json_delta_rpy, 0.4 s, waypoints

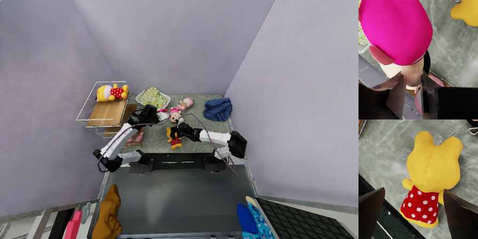R 194 26 138, 51 61 -61, 53 -78 -34, 86. L 243 178 281, 57 -26 -78, -81 -36 -47, 21. Camera -174 10 971, 52 -2 -86, -2 -100 1

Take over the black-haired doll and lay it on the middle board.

{"right": {"position": {"x": -24.9, "y": -11.8, "z": -32.2}, "rotation": {"roll": -13.6, "pitch": 11.0, "yaw": -8.5}}, "left": {"position": {"x": 7.3, "y": 34.1, "z": 40.2}, "rotation": {"roll": 17.1, "pitch": -14.4, "yaw": 6.1}, "grip": 0.00}}
